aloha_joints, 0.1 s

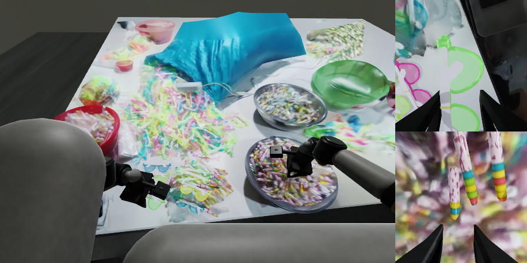R joints -6 50 -22 -103 -31 33 -69, 470 -297 119, 3 9 -100, 96 -28 1, 32. L joints -13 69 -47 -115 -27 11 -58, 360 230 120, -7 -16 -98, -95 31 2, 39. Torso joints 600. Base. Camera 61 58 757, 70 0 -71, 0 -100 0
[-0.232, 1.210, -0.812, -2.013, -0.463, 0.199, -1.007, 0.43, -0.105, 0.870, -0.381, -1.801, -0.545, 0.568, -1.208, 0.36, 0.600, 0.000, 0.000, 0.000]

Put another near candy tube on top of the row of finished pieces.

[-0.248, 1.121, -0.809, -1.991, -0.493, 0.220, -1.055, 0.37, -0.102, 0.851, -0.382, -1.769, -0.555, 0.552, -1.197, 0.38, 0.600, 0.000, 0.000, 0.000]
